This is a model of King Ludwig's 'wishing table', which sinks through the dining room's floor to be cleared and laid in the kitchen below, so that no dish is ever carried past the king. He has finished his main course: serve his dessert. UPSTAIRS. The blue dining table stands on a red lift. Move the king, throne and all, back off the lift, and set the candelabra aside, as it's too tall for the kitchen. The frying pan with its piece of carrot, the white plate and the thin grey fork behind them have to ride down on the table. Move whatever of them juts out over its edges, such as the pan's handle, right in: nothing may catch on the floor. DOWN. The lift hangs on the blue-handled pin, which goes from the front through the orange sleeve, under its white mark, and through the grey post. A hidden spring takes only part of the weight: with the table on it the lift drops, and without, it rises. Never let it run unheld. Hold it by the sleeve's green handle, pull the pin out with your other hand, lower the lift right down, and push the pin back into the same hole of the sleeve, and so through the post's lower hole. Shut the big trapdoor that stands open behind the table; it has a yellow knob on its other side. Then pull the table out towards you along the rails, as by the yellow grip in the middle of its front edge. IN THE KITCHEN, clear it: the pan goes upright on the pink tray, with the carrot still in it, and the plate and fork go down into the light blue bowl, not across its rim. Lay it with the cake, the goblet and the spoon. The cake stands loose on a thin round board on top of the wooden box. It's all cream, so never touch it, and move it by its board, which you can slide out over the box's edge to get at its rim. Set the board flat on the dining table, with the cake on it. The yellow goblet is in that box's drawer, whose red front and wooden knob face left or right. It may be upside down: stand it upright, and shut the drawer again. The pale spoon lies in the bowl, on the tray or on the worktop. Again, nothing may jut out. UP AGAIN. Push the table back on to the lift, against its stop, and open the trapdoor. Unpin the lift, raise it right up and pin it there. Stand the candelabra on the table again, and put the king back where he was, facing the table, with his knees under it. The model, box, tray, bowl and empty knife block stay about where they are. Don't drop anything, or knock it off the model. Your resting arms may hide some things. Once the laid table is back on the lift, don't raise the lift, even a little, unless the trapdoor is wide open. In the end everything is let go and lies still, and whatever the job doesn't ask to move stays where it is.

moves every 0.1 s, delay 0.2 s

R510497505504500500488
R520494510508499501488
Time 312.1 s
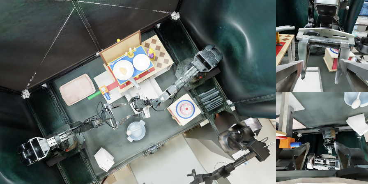C582 R486814270416549476526497404062 L487802270593511536463510592063

R530487515510498501492
R535483517511498501500
R536483519512498501500
R536484521511498499500
R536484523511498498500
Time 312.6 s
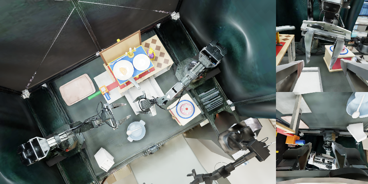C582 R497812275417552481529512405051 L487802270593511536463510592063

R535485523510498497500
R525489516507499497500
R520488519506499495500
R518485526508499494500
R520480531508500493500
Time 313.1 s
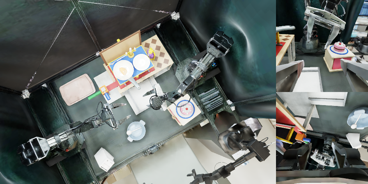C582 R511807284420558487534527410051 L487802270593511536463510592063

R513483522505501495500
R506476532504504492500
R501469544506506488500
R496467549504508487500
R493470543502508487500
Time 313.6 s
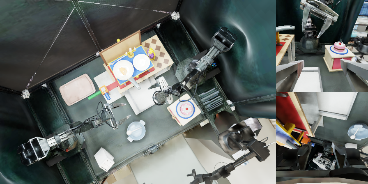C582 R518801296428569494540535415051 L487802270593511536463510592063

R491473537500507488500
R492480525499505493500
R493482526498504492500
R493482529498502491500
R492480538498503489500
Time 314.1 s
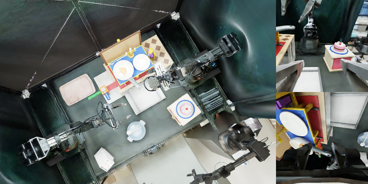C582 R517791313441581504539532414051 L487802270593511536463510592063

R493484528498503492500
R496488528496502492500
R499490530495499491500
R499489540494501490500
R499490530495502494500
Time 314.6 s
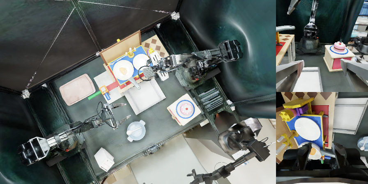C582 R516786326454589502544524413051 L487802270593511536463510592063

R501493527493500495500
R502496525492498495500
R502496530492499495500
R502496525493500496500
R500496518495499498500
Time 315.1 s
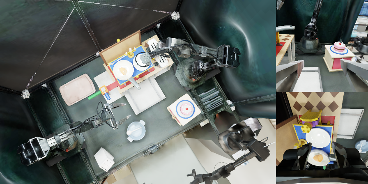C582 R518784339466594494547512413051 L487802270593511536463510592063

R500496514495499499500
R499496512495499500500
R499496512496500500500
R498496510496500501500
R498496510497499501500
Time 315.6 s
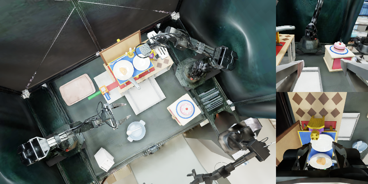C582 R519784347471595487549504413051 L487802270593511536463510592063

R499496510497499501500
R499497509497499501500
R498497506
R497496504
R496496502
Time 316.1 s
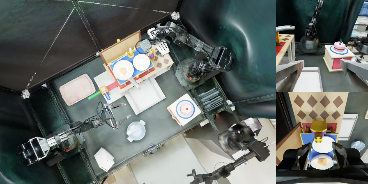C582 R520784350472594483550500414051 L487802270593511536463510592063

R496496502
R497496502
R497496502
R498497502
R498499501
hold
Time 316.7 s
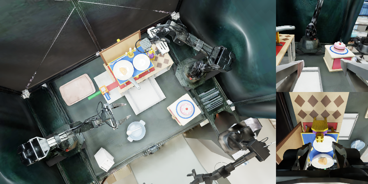C582 R520784351471594482550499414051 L487802270593511536463510592063

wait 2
R498509501
R496518503500501500500
R498519502
R500519501
R501520500
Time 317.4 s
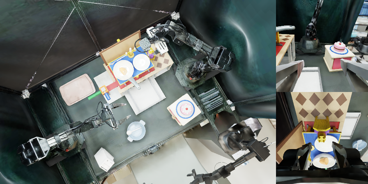C582 R518786351469594483550501413051 L487802270593511536463510592063

R502519499
R503515499
R503513499
R503511498
R504509498499500498477
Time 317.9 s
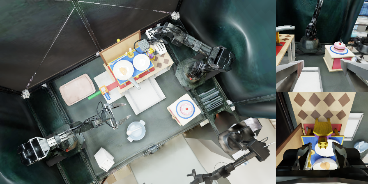C582 R517791352469594483550500413051 L487802270593511536463510592063

R504506499500500499477
R504505498500500499486
R504504498
R504503498
R504503499
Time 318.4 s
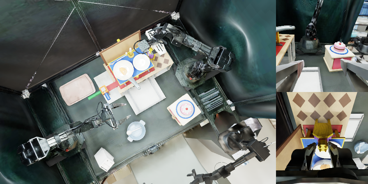C582 R517793352470594482550500413028 L487802270593511536463510592063

R503502498
R502501498500500499486
R501501499500500500486
R500500500500500500490
R500500499499500500490
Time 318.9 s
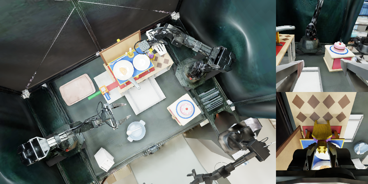C582 R518794352470594483550500413024 L487802270593511536463510592063

R500500500499500500490
R500498500
R499496499
R499493500
R499492500
R498493501
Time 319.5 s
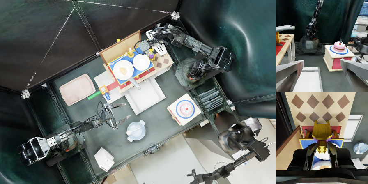C582 R518794351471594482550499413024 L487802270593511536463510592063

R497494502
R497495501
R496496501
R496495502
R497496502
R498497502
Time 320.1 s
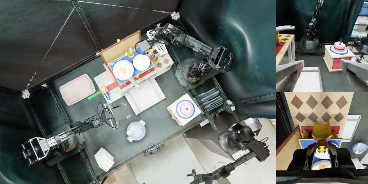C582 R519793351471594482550498413024 L487802270593511536463510592063

R498499501
hold
hold
R506500504
R513500508
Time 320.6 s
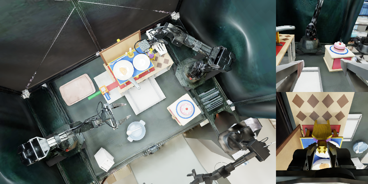C582 R518792351471594482550499413024 L487802270593511536463510592063

R520499511
R525500512
R519502506
R518503505
R517503504
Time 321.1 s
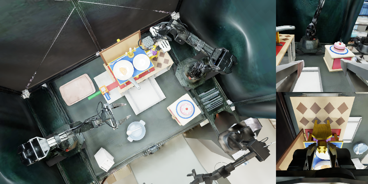C582 R523791356470594483549500413024 L487802270593511536463510592063

R516503504
R514504504
R513504502
R511503501
R510504501
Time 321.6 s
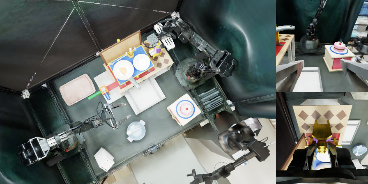C582 R529791359469594483549500413024 L487802270593511536463510592063

R510504501
R508505500
R506507498
R504509497
R504508497
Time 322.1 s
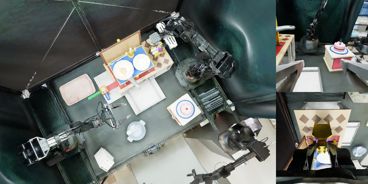C582 R531791361469594483549500413024 L487802270593511536463510592063

R503506497
R503504498
R503504498
R503504498
R502504497
R502502498
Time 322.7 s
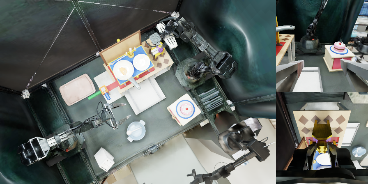C582 R532793360470594483549500413024 L487802270593511536463510592063

R501502499
hold
hold
hold
hold
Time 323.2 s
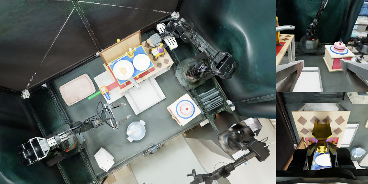C582 R532793360470594482550499413024 L487802270593511536463510592063

R500500499500500500523
R500500499500500500523
R500500500500500500517
hold
hold
hold
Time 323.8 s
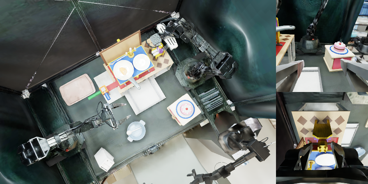C582 R532793360470594482550499413046 L487802270593511536463510592063

hold
R500490500
R500478500
R488466498500499499500
R476460497500497499500
R466469493500496498500
R461479492500496498500
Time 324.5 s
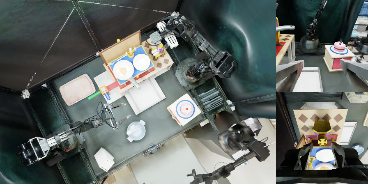C582 R531786360471594481550498413046 L487802270593511536463510592063

R458485491500497499500
R471490494
R471490494
R467488494
R460486491502500500500
